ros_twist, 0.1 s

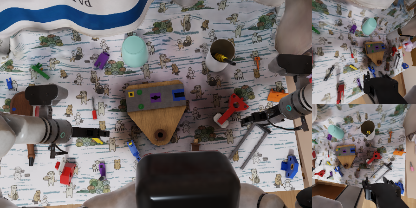R 197 -252 194, -10 24 -96, 0 -97 -25, 64. L 199 184 171, 3 -43 -90, -13 -90 42, 43. Camera 109 28 964, 20 -1 -98, -7 -100 0

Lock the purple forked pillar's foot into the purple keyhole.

right_twist: {linear: {x: 0.000, y: 0.000, z: 0.000}, angular: {x: 0.00, y: 0.00, z: 0.00}}
right_gripper: {position: 0.064}
left_twist: {linear: {x: 0.117, y: -0.212, z: -0.097}, angular: {x: -0.71, y: -0.88, z: -0.07}}
left_gripper: {position: 0.042}
